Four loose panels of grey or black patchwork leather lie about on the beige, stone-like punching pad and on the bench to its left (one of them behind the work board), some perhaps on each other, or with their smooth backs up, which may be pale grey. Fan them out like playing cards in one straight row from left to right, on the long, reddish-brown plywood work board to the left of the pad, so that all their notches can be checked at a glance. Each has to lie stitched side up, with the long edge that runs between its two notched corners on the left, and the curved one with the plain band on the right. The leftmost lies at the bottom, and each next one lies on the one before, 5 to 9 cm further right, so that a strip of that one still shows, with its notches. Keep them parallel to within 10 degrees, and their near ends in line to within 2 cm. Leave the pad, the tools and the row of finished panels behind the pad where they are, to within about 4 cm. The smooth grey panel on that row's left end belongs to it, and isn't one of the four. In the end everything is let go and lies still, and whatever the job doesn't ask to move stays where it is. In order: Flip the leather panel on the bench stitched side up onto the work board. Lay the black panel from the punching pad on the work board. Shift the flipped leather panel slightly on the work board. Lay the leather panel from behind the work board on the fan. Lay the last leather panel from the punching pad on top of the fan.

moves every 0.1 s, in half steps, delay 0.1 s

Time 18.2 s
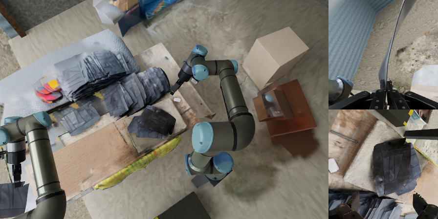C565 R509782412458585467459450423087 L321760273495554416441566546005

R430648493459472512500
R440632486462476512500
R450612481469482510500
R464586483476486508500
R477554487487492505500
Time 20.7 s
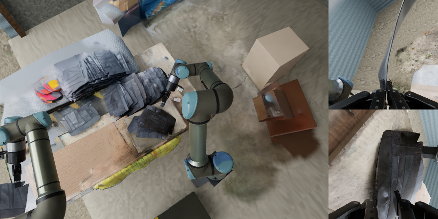C565 R493820408462564433482424438028 L321760273495554416441566546005

R499504499
R499506499
R499506499
R499506499
R500506497
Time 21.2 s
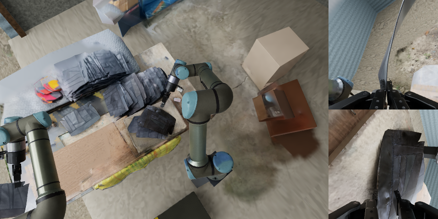C565 R493821408462564433482424438028 L321760273495554416441566546005

R500506497
R500506497
R499506499
R499504499
R499506499
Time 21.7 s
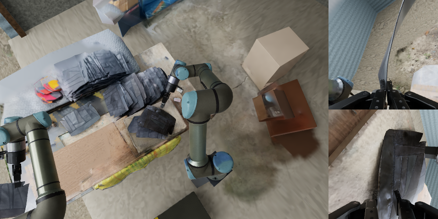C565 R492822408462564433482424438028 L321760273495554416441566546005

R499506499
R498506496
R498506496
R500506497
R499504499
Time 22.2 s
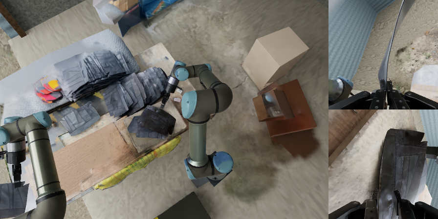C565 R492823407462564433482424438028 L321760273495554416441566546005

R499506499
R499504499
R499506499
R499504499
R499506499
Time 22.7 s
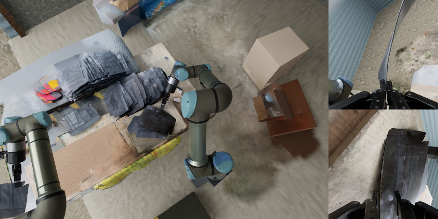C565 R492824407462564433482424438028 L321760273495554416441566546005

R499506499
R500506497
R498506496
R500506497
R499506499
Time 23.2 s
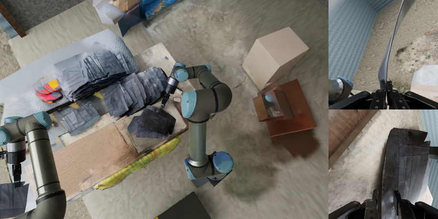C565 R492825407462564433482424438028 L321760273495554416441566546005

R499506499
R499506499
R499506499
R499506499
R499506499
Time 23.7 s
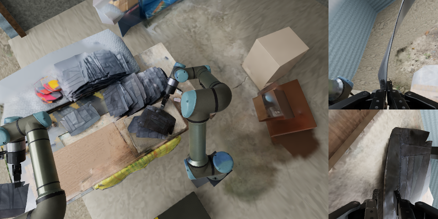C565 R492827407462564433482424438028 L321760273495554416441566546005

R500506497
R501504499
R500504500
R500504500
R500504500
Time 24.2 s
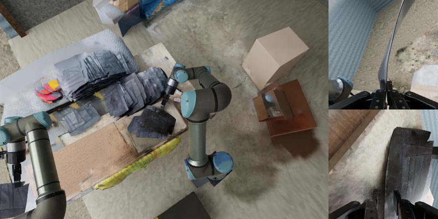C565 R492828406462564433482424438028 L321760273495554416441566546005

R500504500
R500506500
R500506500
R500500500
hold
R500498500
R500496500
hold
R498498496
R495498493
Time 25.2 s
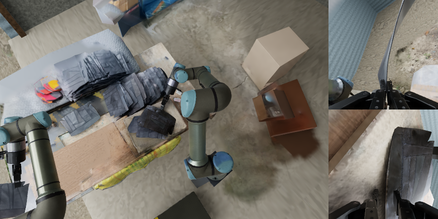C565 R492828406462564433482424438028 L321760273495554416441566546005

R495498490
R494496492
R494496492
R495496493
R497498494
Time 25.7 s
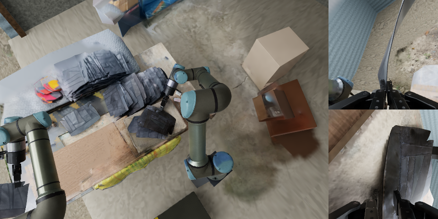C565 R491828405462564433482424438028 L321760273495554416441566546005

R497498494
R495498493
R497498494
R497498494
R496498496
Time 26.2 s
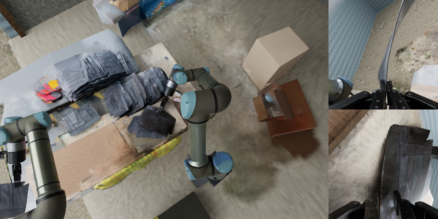C565 R490828403462564433482424438028 L321760273495554416441566546005

R497498494
R497498494
R497498494
R496498496
R496498496
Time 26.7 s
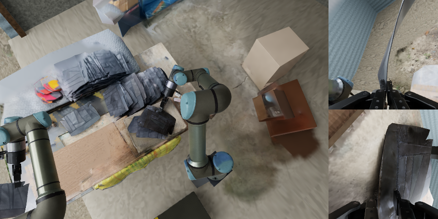C565 R489828402462564433482424438028 L321760273495554416441566546005

R497498494
R498496496
hold
hold
hold
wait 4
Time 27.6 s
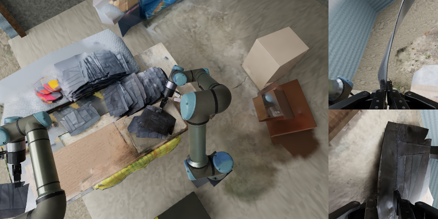C565 R489827401462564433482424438028 L321760273495554416441566546005

hold
R500500500500500500472
R500500500500500500472
R500500500500500500473
R500500500500500500485
R500500500500500500485
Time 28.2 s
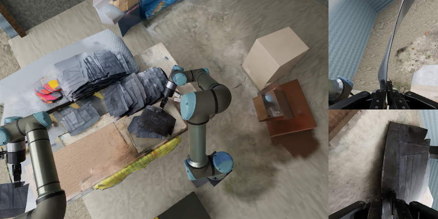C565 R489827401461564433482424438015 L321760273495554416441566546005

R500502500500500500485
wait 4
R502480504492496512490
R503460511483490522490
R502440510473486524490
R502438504471486517488
R498436493469488510492
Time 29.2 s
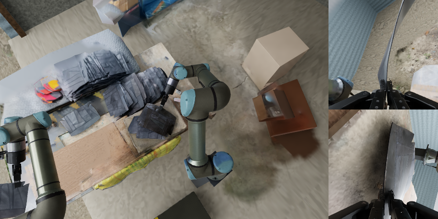C565 R489820402459551424494416446007 L321760273495554416441566546005

R497436489469488510494
R494434486483490504500
R495432485497492500500
R475420474506502497500
R456408465501512499500
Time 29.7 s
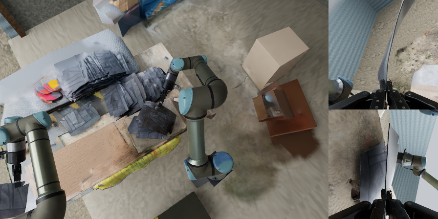C565 R488805400463538415501409458003 L321760273495554416441566546005

R430410452500520500497
R420420446499524501497
R412426442499524501497
R412426442499526501497
R412426442499524501497
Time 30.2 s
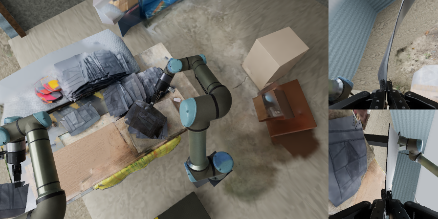C565 R472787389450538422494409459003 L321760273495554416441566546005

R412426439499524501497
R414424440499524501497
R414424440499526501497
R412426442500526503497
R411426440500524503497
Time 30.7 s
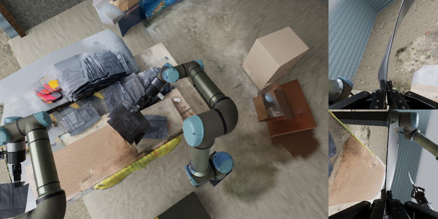C565 R452771376436537433488408462003 L321760273495554416441566546005

R412426439499524501497
R414424440499524501497
R414426440499526501497
R414424440499524501497
R446452459499516501497
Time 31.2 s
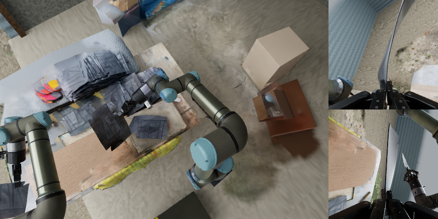C565 R432755363423535446482408465003 L321760273495554416441566546005

R476476481499506501497
hold
hold
hold
hold
